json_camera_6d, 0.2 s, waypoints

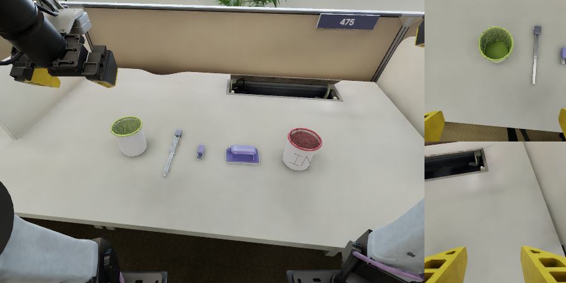R 452 -197 421, 27 8 96, 95 17 -28, 43. L -246 -112 399, 0 30 95, 100 1 0, 94. Camera 505, 0 -72 -70
{"right": {"position": [0.452, -0.197, 0.421], "rotation": [0.187, -0.982, 0.032, 0.945, 0.171, -0.277], "gripper": 0.043}, "left": {"position": [-0.246, -0.112, 0.399], "rotation": [0.006, -0.953, 0.303, 1.000, 0.007, 0.001], "gripper": 0.094}}

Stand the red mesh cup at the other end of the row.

{"right": {"position": [0.452, -0.197, 0.421], "rotation": [0.187, -0.982, 0.032, 0.945, 0.171, -0.277], "gripper": 0.043}, "left": {"position": [-0.244, -0.111, 0.395], "rotation": [0.009, -0.952, 0.307, 1.000, 0.004, -0.017], "gripper": 0.094}}
